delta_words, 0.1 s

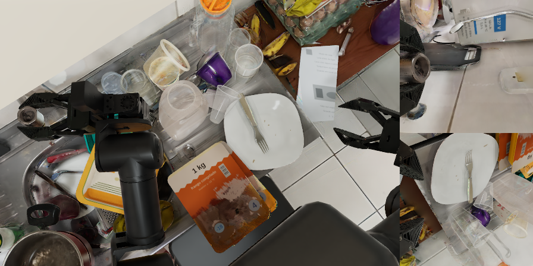R 356 843 202, -73 54 42, 3 -58 81, 60. L -385 705 167, -99 11 -4, -4 5 100, 40. Camera 970, 0 98 19, 100 0 0

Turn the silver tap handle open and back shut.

R left 2 down 5 near 9 tipaway 3 ccw 2 tipright 1 close 1 L left 1 up 2 near 5 cw 3 close 5
